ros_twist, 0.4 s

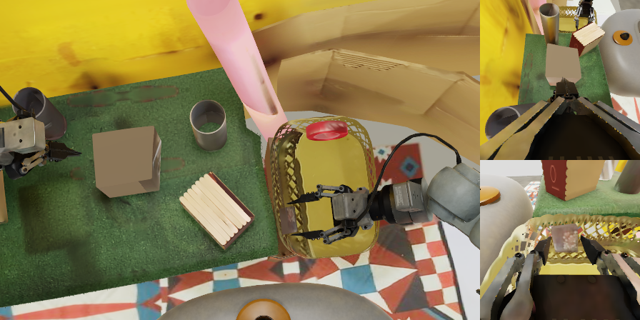R 291 -76 -29, 1 88 -47, 100 -1 0, 56. L 409 276 150, 1 -64 -77, -100 -2 0, 0. Camera 165 37 1111, 21 -2 -98, -10 -100 0

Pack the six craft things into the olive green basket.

right_twist: {linear: {x: -0.001, y: -0.007, z: 0.020}, angular: {x: 0.00, y: 0.00, z: 0.00}}
right_gripper: {position: 0.058}
left_twist: {linear: {x: 0.000, y: 0.000, z: 0.000}, angular: {x: 0.00, y: 0.00, z: 0.00}}
left_gripper: {position: 0.000}
